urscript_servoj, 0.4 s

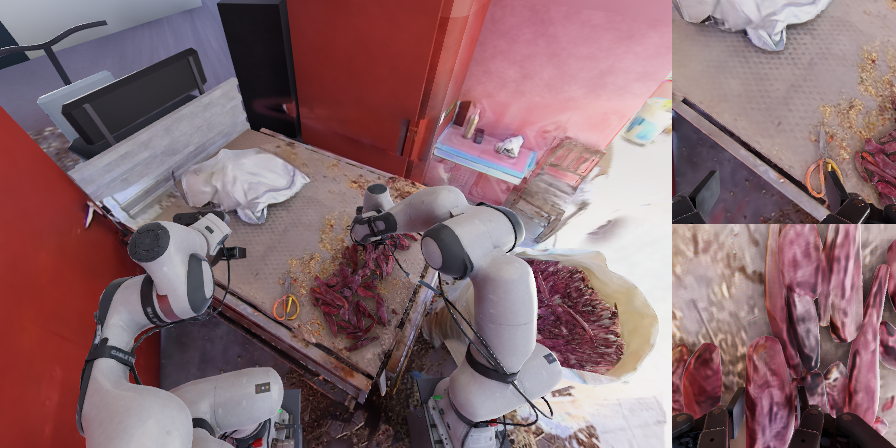R joints 15 33 3 -111 -2 143 23, 588 -116 53, -1 0 -100, -7 -100 0, 46. L joints 8 -63 3 -163 -2 128 10, 354 360 401, 49 0 -87, 0 -100 0, 89. Camera -114 67 1093, 63 -4 -78, -7 -100 -1
servoj([0.2680, 0.5708, 0.0509, -1.9352, -0.0419, 2.4954, 0.4076]) # right
rq_move(123) # right
servoj([0.1333, -1.1031, 0.0468, -2.8415, -0.0427, 2.2393, 0.1696]) # left
rq_move(0) # left

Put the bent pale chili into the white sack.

servoj([0.2676, 0.5719, 0.0501, -1.9311, -0.0414, 2.4918, 0.4064]) # right
rq_move(150) # right
